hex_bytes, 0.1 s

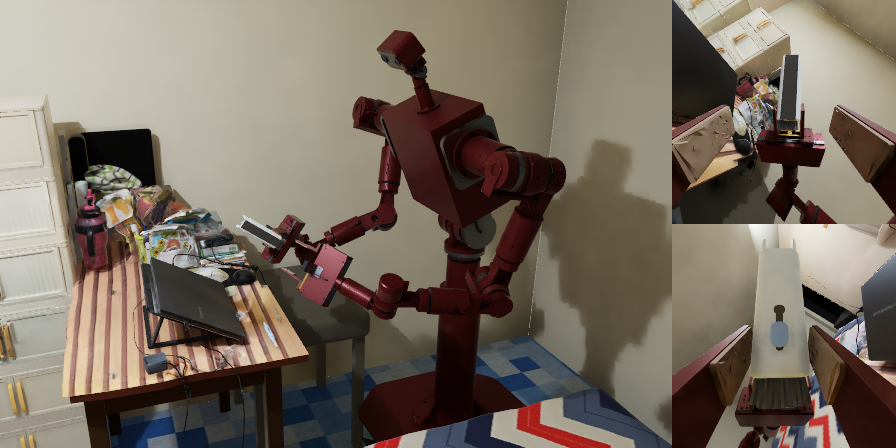R -175 636 1624, -22 -37 -90, -55 81 -20, 38. L -110 655 1542, -81 -27 51, 46 -84 29, 74. Base. Camera 841, 0 34 94, 100 0 0

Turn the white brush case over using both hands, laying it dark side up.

8107EF7FD80D81A801FFF7EF82985978E8397DD000800800800
